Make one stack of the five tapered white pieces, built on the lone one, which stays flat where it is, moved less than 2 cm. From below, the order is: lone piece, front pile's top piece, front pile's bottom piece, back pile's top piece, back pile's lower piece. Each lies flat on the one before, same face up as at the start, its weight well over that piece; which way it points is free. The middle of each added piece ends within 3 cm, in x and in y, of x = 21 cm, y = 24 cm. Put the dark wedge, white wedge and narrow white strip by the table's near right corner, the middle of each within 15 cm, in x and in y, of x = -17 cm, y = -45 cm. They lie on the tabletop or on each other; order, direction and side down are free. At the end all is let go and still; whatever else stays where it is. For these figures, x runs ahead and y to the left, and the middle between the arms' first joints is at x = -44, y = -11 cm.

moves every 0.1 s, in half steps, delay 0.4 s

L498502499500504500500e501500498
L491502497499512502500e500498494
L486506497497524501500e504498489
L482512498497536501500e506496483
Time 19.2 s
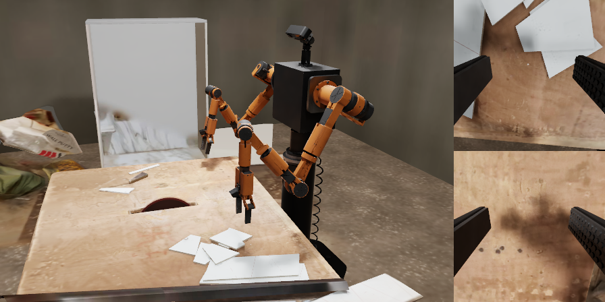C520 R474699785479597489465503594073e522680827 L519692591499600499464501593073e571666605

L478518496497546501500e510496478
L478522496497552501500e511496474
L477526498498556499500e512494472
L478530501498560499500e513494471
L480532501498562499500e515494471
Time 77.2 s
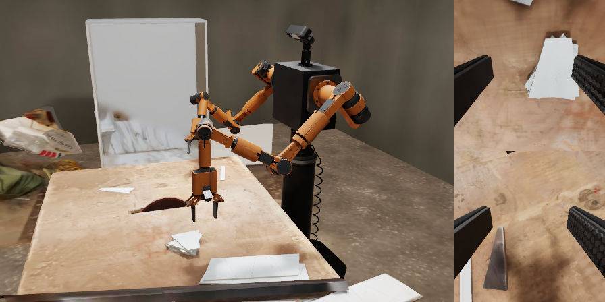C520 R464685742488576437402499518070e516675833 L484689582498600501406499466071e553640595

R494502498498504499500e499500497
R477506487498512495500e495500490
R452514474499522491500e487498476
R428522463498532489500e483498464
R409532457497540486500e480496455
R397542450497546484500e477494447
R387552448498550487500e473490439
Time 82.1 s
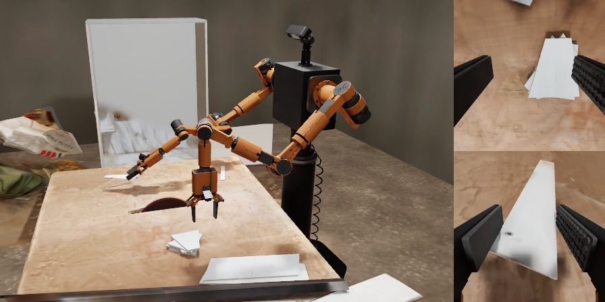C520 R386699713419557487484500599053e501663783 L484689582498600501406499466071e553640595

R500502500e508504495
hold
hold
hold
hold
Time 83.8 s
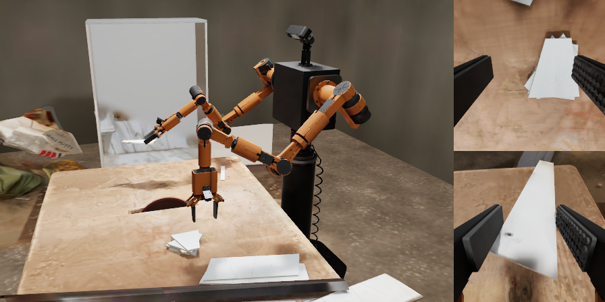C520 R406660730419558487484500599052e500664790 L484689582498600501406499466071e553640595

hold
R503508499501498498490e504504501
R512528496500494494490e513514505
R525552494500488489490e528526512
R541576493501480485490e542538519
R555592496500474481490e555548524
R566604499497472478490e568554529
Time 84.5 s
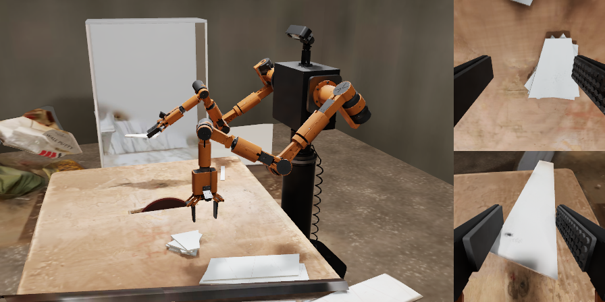C520 R409656731420558486483500599052e500664791 L484689582498600501406499466071e553640595

R578608503495470479490e581556534
R590608511492466482490e596558541
R597602520489466483490e606554547
R598592534488470487490e612548549
R599580544486474491490e621540552
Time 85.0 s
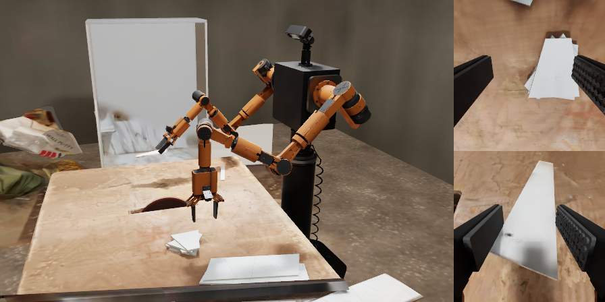C520 R422678730435570470462504592052e513674796 L484689582498600501406499466071e553640595

R598568559487476495490e626530556
R594554570487480502490e628520559
R585542582488486504490e629508560
R579530594491488507490e626498558
R574518601493492512490e622488557
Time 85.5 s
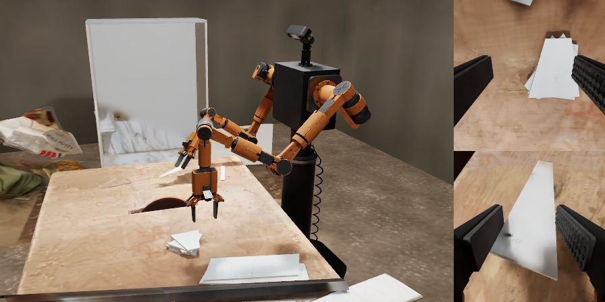C520 R447702738454571446437517576052e542686809 L484689582498600501406499466071e553640595

R569510604497496514490e618478556
R561502603501496515490e607472551
R552494597503498516490e594468547
R546490591503500514490e583466541
R540488578506500513490e568466535
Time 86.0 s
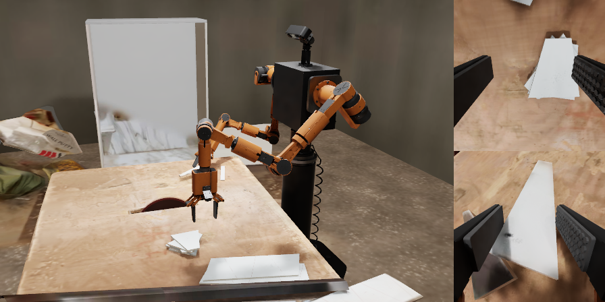C520 R468709761456562435427517566052e574687824 L484689582498600501406499466071e553640595

R532488565507500511490e554470528
R523490547504500508490e537478520
R512494526e521488512
R505498510e507496505
hold
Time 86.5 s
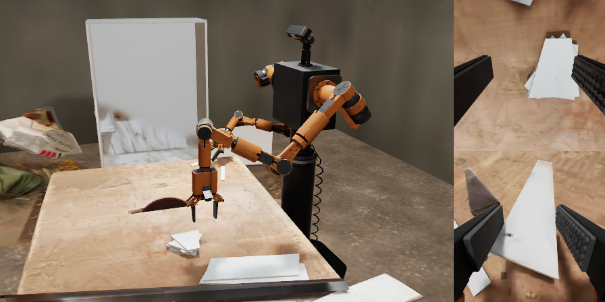C520 R479707784449558437424504565052e595679834 L484689582498600501406499466071e553640595

hold
hold
hold
R500512500
R500524500
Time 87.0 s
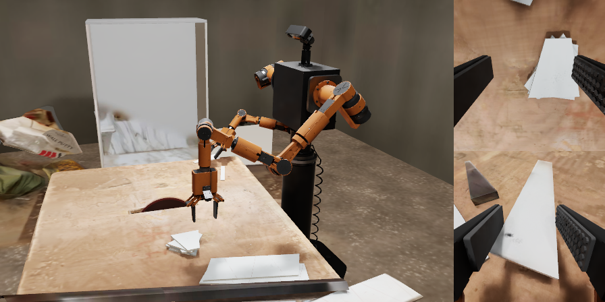C520 R482706789447557437424501565052e600676837 L484689582498600501406499466071e553640595

R500528500
R501528498
R501528498
R500528500
R500530500
R500526500
R500512500500500500516
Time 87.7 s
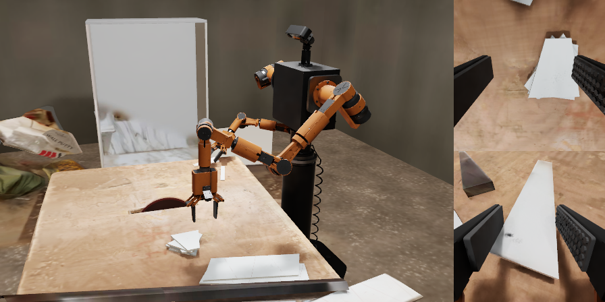C520 R481711789447557437424500565052e601677835 L484689582498600501406499466071e553640595

R500502500502500501516
R500500500502500501514
hold
hold
hold
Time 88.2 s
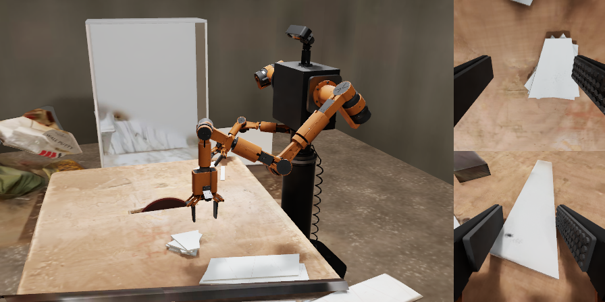C520 R482717790447557438424500565057e602677833 L484689582498600501406499466071e553640595

hold
R500486500
R500472500
R496438511500500500507
R491410524500500500507e474494559
R489400530501498503506e465490573
R490400528
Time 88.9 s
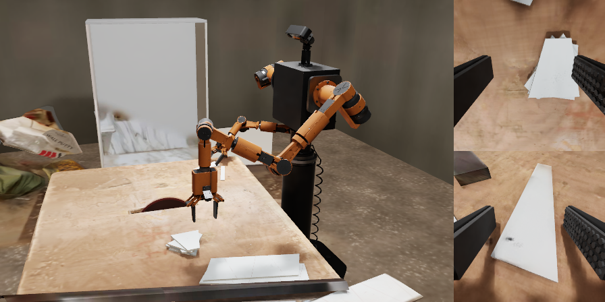C520 R481716789447557438424500565065e602677833 L484689582498600501406499466071e553640595

R494442517
R498484506
hold
hold
hold
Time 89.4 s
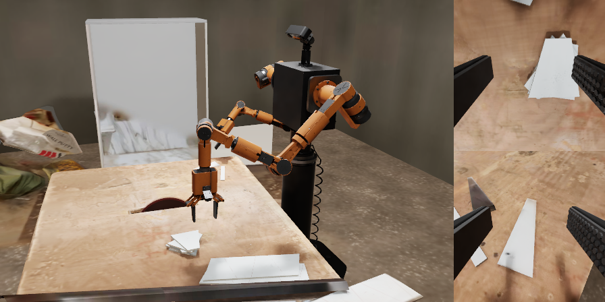C520 R479693795447557438424500565070e595675847 L484689582498600501406499466071e553640595

hold
hold
hold
hold
hold
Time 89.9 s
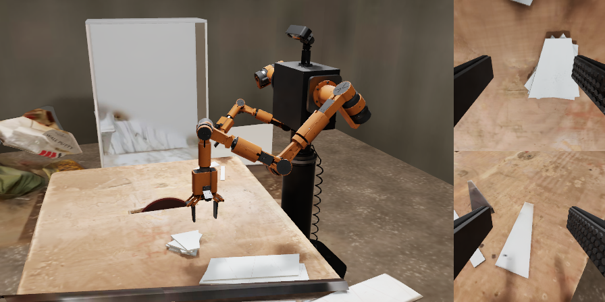C520 R479692795446557438424499565070e594675848 L484689582498600501406499466071e553640595

hold
hold
hold
hold
hold
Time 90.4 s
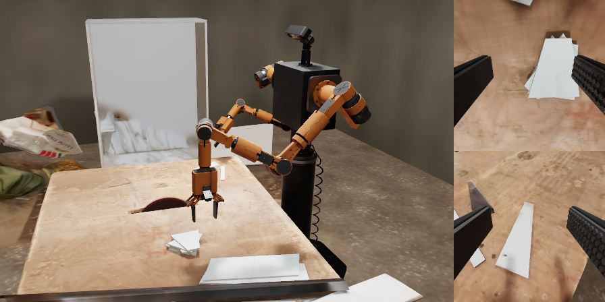C520 R479692795446557438424499565070e594675848 L484689582498600501406499466071e553640595

done
